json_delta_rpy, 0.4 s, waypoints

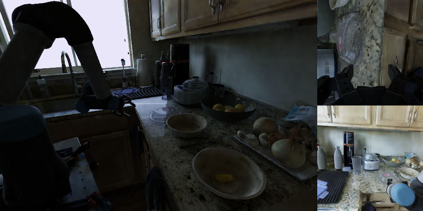R 463 356 48, 70 -39 -59, -59 14 -79, 66. Camera 98 -480 424, 53 77 -37, 81 -58 -4

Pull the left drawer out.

{"arm": {"position": {"x": -93.2, "y": 84.8, "z": -35.7}, "rotation": {"roll": 4.3, "pitch": -9.2, "yaw": 5.5}, "grip": 0.78}}
